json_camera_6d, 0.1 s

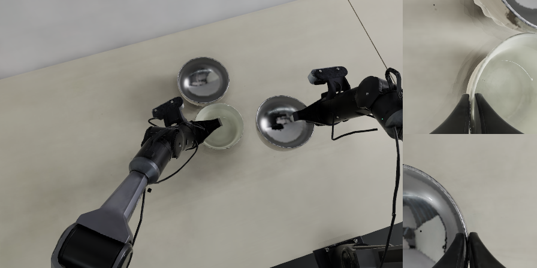R 262 -42 840, -27 12 95, 95 -13 29, 4. L -10 -2 892, 30 -8 95, 87 -38 -31, 4. Camera 884, 0 -33 -94
{"right": {"position": [0.262, -0.042, 0.840], "rotation": [-0.160, -0.984, 0.083, 0.949, -0.131, 0.287], "gripper": 0.004}, "left": {"position": [-0.010, -0.002, 0.892], "rotation": [-0.385, -0.922, 0.044, 0.873, -0.379, -0.306], "gripper": 0.004}}

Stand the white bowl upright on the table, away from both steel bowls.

{"right": {"position": [0.265, -0.049, 0.833], "rotation": [-0.162, -0.985, 0.061, 0.950, -0.139, 0.279], "gripper": 0.000}, "left": {"position": [-0.009, -0.002, 0.892], "rotation": [-0.385, -0.922, 0.044, 0.873, -0.379, -0.306], "gripper": 0.000}}
